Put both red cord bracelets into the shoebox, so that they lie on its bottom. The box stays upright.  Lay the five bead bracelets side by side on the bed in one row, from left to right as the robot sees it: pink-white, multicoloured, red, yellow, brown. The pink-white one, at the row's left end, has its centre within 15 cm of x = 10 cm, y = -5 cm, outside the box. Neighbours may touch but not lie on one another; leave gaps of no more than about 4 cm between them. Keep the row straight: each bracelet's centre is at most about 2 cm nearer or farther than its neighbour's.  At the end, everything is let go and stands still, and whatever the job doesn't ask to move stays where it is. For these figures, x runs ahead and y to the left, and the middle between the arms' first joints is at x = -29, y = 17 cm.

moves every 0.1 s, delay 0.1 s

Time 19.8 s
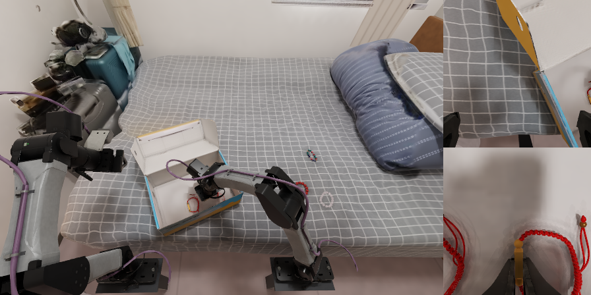C550 R485699347485597518583503556006 L409630342500589545600500500090

R497496506503501501495
R498496505503501501495
R499496505503501500495
R499497505503501500495
R499497504
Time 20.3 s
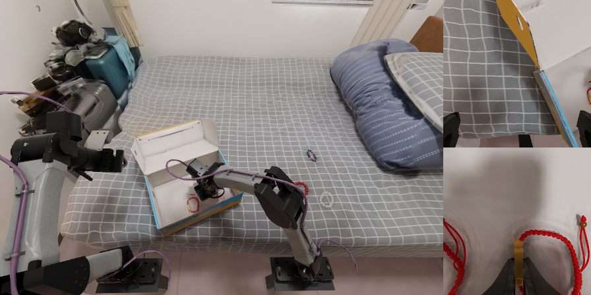C550 R485698347485597519583502556006 L409630342500589545600500500090

R499497503
R499497502
R500498502
R500498501
hold
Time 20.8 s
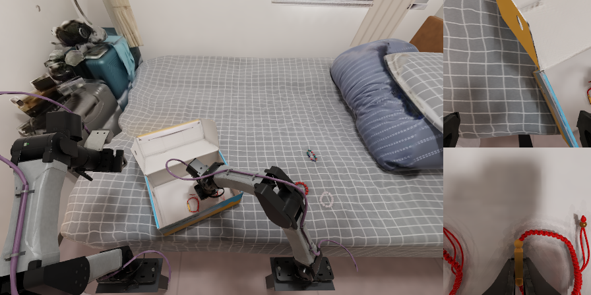C550 R485698348485597521584501555006 L409630342500589545600500500090

hold
R500498499500500500524
R500497499500500500524
R499483500502500503518
R499469501504500506500
R499442502508500511500
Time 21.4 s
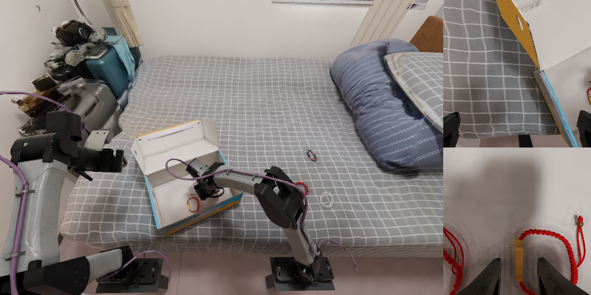C550 R484697349484596522584501555028 L409630342500589545600500500090

R498419501511500516500
R503408500513499518500
R509410499513498517500
R532429497511499513500
R552446496510501508500
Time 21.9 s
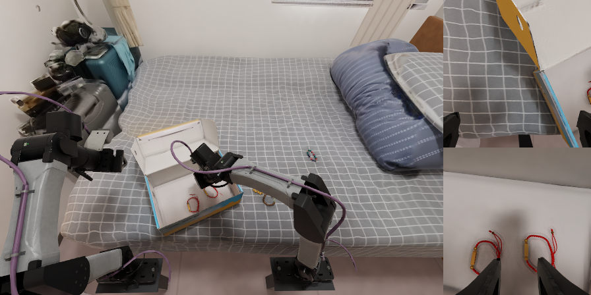C550 R484661350462584539582511556028 L409630342500589545600500500090

R573474496506503503500
R580490496505504500500
R582507495503505497500
R581514494503505496500
R578518495503506496500
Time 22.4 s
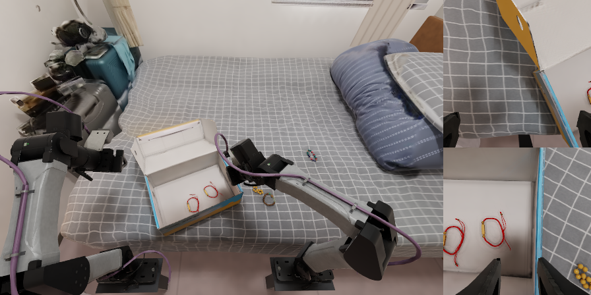C550 R518656349469581549589507546028 L409630342500589545600500500090

R577519495503507496500
R576521495503509496505
R575522495503511496505
R575524495502513496500
R574524496501514496500
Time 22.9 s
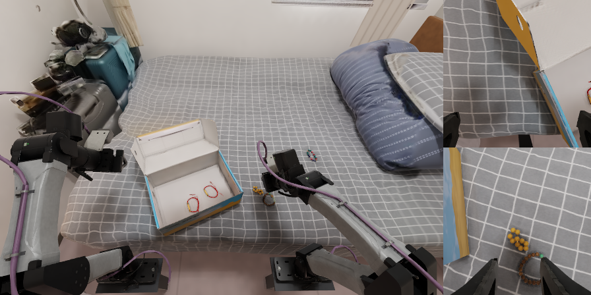C550 R554664346486582556597500524033 L409630342500589545600500500090

R574524497499515495500
R573524496497516495500
R573525496495517496500
R573526496493517497500
R573529496490517500500
